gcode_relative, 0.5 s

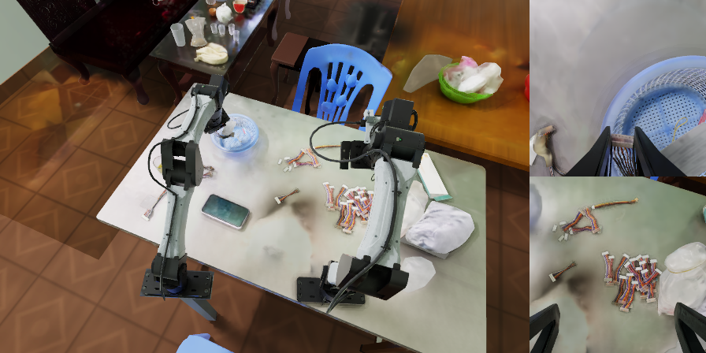R 273 -275 311, 49 -1 -87, -1 -100 1, 97. L 542 184 85, 27 16 -95, 61 -79 4, 20. Camera -187 -35 956, 52 2 -85, 5 -100 1

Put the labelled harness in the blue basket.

T1 G91 G1 X0.0 Y0.0 Z0.0 A0.0 B0.0 C0.0 S98.1
T2 G91 G1 X12.0 Y-25.0 Z-36.7 A0.6 B0.9 C-13.4 S14.8
